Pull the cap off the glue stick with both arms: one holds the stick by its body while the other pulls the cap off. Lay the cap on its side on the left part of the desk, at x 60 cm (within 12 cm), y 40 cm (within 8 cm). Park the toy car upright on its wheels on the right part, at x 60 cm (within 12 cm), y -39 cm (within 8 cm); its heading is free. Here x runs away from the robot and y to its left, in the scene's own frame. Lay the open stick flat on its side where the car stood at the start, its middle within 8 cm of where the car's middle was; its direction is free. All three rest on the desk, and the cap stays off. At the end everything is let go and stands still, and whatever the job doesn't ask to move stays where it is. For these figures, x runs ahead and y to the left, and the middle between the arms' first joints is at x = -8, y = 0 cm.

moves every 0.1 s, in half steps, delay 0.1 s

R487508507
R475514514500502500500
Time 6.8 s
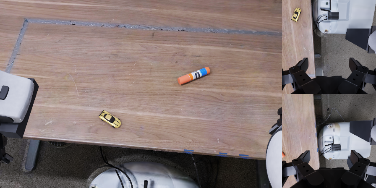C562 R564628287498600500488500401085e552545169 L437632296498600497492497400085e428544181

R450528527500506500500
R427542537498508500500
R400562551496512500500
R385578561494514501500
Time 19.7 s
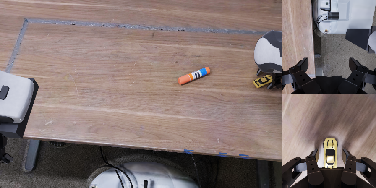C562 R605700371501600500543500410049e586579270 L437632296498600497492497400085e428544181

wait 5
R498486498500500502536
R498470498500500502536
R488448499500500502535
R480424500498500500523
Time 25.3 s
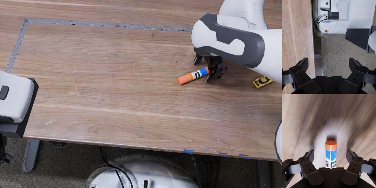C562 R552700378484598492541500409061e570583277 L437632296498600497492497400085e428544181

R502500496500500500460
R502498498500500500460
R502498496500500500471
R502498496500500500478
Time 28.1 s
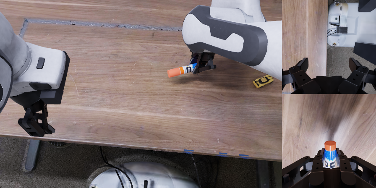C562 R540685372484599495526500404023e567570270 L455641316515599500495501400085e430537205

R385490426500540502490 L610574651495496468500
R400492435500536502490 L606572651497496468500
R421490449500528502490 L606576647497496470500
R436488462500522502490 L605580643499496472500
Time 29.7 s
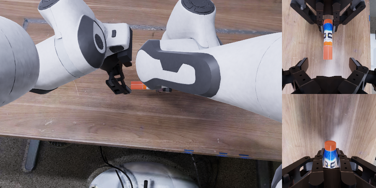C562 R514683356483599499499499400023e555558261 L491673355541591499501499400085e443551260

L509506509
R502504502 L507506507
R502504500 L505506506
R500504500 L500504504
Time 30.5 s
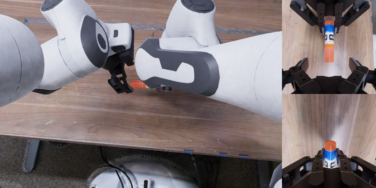C562 R514682356483599500500499400023e555558261 L493674356542591500500500400085e444552261

R498504502
R498504502
R498504502
R498504502
hold
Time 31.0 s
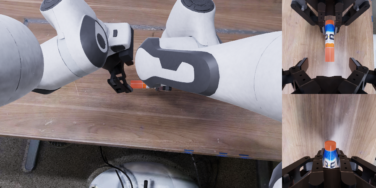C562 R514682356483599499500499400023e555559261 L492674356542591501501500400085e444552261

hold
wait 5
L506512497
L512526499
L518538498
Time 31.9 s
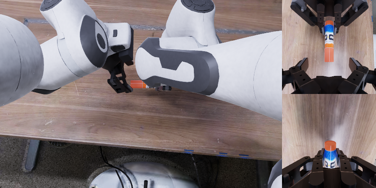C562 R514683356483599499500499400023e555559261 L492674356542591500501500400085e444552262

L520548500498502500500
L518548502
L517542507
L515530511
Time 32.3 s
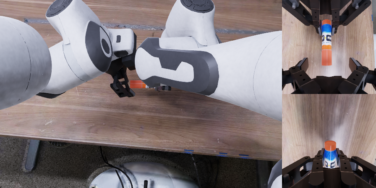C562 R514683356483599499500499400023e555559261 L494679355542591499500499400085e445553263

L515522513
L513516513
L511512511
L511510511
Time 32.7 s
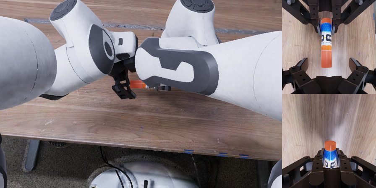C562 R514683356483599499500499400023e555559261 L495681355542591498499499400085e446554265

L509510511
L509510511502498500460
L509510509502498500460
L509510507502500500460
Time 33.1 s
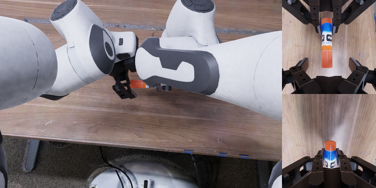C562 R514683356483599499500499400023e555559261 L495681355542591499500499400077e446555265

L507508505500500500460
L502504504500500500460
L498500504500500500460
L496498502500500500469
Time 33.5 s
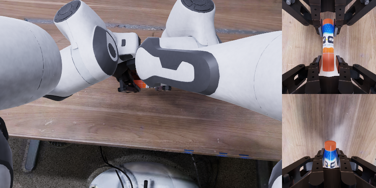C562 R514683356483599499500499400023e555559261 L497683356542591499499500400027e446556266

L496496500500500500477
L496496500500500500477
L496496500500500500477
L496496500
L496496500
L496496500
L496496500
L496496500
L496498500
L498498500
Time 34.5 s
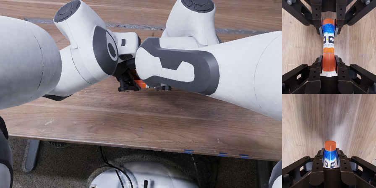C562 R514683356483599499500499400023e555559261 L496683356542591500500500400023e446556266

L498498498
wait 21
L490498499
L480498500
L464498499
R504500500 L448498501
R508502499 L432500502
R514502501 L420500503
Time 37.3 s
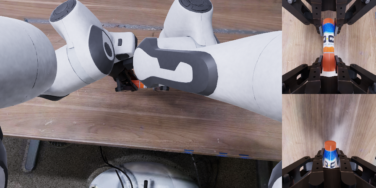C562 R512682356482598499500499400023e555559261 L493682356542591499500499400023e445555266

R514502501 L420502503
R506500499 L436500500
R496494504 L459502494
R493490509 L475508488
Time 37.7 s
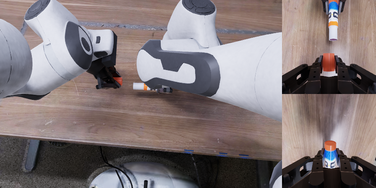C562 R515684355483599498499498400023e555559261 L480681358542591501501501400023e440554265

R491488511 L493512487
R491490509 L503512488
R491494507 L507512489
R493498507 L509512491
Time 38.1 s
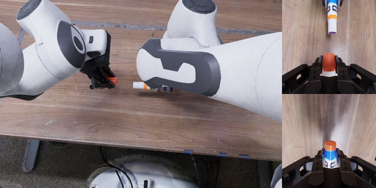C562 R515683356483599499500499400023e555558261 L477681357542591501500501400023e439553264

R494502505 L509512491
R496504504 L509512491
R498504504 L507510493
R498504504 L508510495
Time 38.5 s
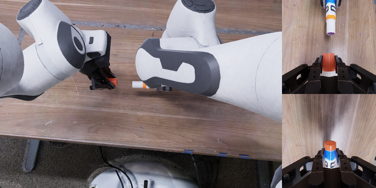C562 R514682356483599499500499400023e555558260 L477681357542591500500500400023e439553264

R498504504 L506508499
R498504504 L506506501
R498506502 L502506504
R498506502 L501504506
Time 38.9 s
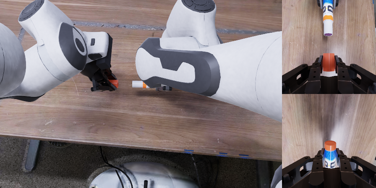C562 R514682356483599499500499400023e555558260 L478682356542591499499500400023e440553264

R498506502 L499504506
R498506502 L501504506
R498504502 L503502506
L503502506
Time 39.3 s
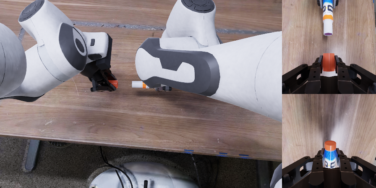C562 R514682356483599499500499400023e555558261 L478682356542591499499499400023e440553264

L505500506
L503500508
L503498508
L503500506
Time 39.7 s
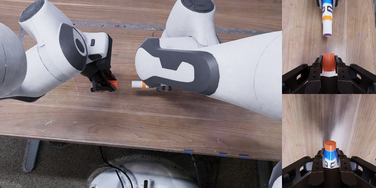C562 R514683356483599499500499400023e555559261 L478682356542591499499499400023e440553265

L502500504
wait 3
R493500493 L485500507
R485500487 L469500515
R470502477 L442502525
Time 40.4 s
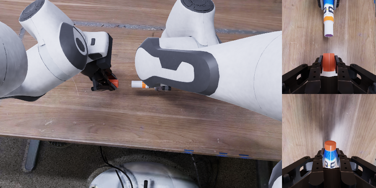C562 R513683356483599499500499400023e555559261 L478682357542591500499500400023e440554265

R459502466 L421502535
R446502453 L392502546
R437502443 L372502552
R426500434 L353502559
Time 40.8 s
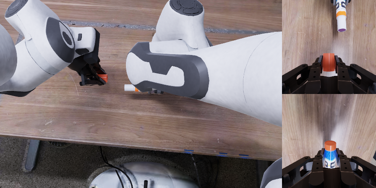C562 R507684353483599498501498400023e552559261 L467683362542591502501502400023e437555267

R419498427 L341504565
R416502419 L336504569494502501490
R418506417506504499490 L336506571494502501490
R431518424506504499490 L336508571494504501490
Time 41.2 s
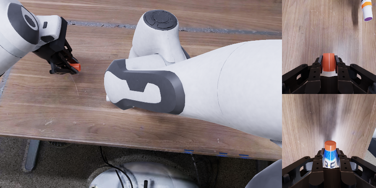C562 R493686345482598497501497400023e548558260 L444683372542591502501502400023e430560273

R446530433 L338512573494504501490
R469536451 L347526568494504501490
R487542467 L357540563494504501490
R501542486 L392558548494504501490
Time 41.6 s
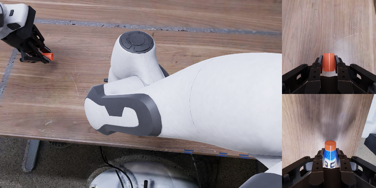C562 R482690335482598498501498400023e543558259 L421684383543590502501502400023e422569280

R508544495 L421570533494504501490
R510540501 L455566518494504503490
R510534501 L477556508494504503490
R506526501 L486536501
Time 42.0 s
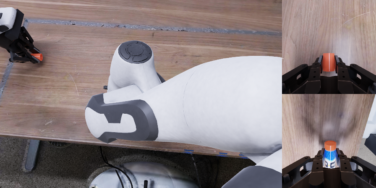C562 R482696334482598498501498400023e542560261 L410695388543590502501501400023e416580287

R504520502 L488520499
R504516504 L486510499
R504514504 L486504499
R504510504 L488500497
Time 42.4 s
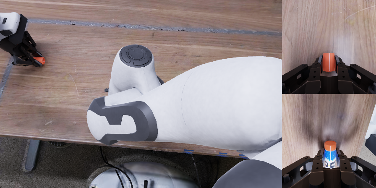C562 R482698334482598498501498400023e542561262 L410699388543590500500500400023e416584289

R504508504 L488500497
R504506504 L488500497
R505504506 L488500497
R505504506 L488500497
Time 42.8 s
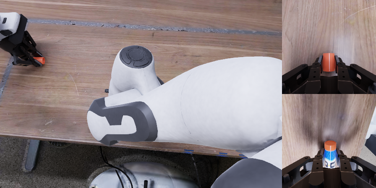C562 R482699334482598498501498400023e542562262 L410699388543590500500500400023e416585289

R504504502 L488500497
R502504500 L488500497
R502504496 L488500497
R502502496 L492500497
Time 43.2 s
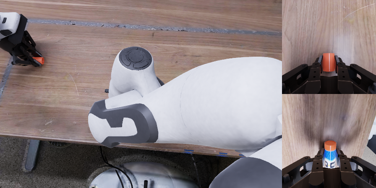C562 R482700335483598500500500400023e542562263 L409699388542591500499500400023e415585289

R502500496
hold
L504500498
L504500498
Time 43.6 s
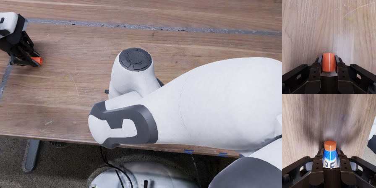C562 R482700334483598500500500400023e542562263 L408699388542591500500500400023e414585288

L504500498
L504500498
L504500498
L504500498
L504500498
L504500498
L504500500
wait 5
R502498498498500500524 L502500500500500500524
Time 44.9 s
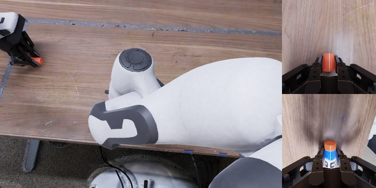C562 R482700334483598500500500400023e542562263 L408699388542591499500499400023e414585288

R502498500498500500524 L502500500500500500524
R502498500498500500524 L502500502500500500524
R500498502500500500517 L500500502502500500517
R500496504 L498498502502498500506
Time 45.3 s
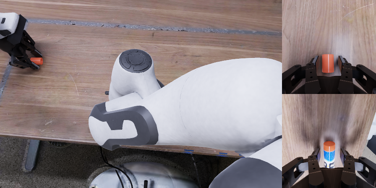C562 R483700334483599500500500400044e542562263 L409700388543590498499499400044e414585289

R501494506 L494496505
R501494506 L492496505
R500496504 L492496505
R500496504 L494496503
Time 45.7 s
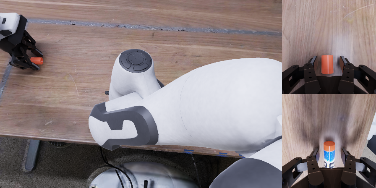C562 R483700334483599500500500400047e542562262 L409700388543590498499499400047e414585289

L494498503
hold
hold
R500492500498500500539 L500488500500500500538
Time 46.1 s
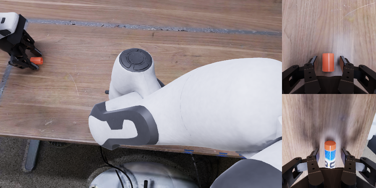C562 R483699334483599500500500400047e542561262 L408700388542591499500499400047e414585289

R500480500498500500539 L498478500500500498538
R502460500498500500537 L496458498500500498537
R502444500498500500525 L492442497500500498526
R502424498498500502513 L487422493500500498515
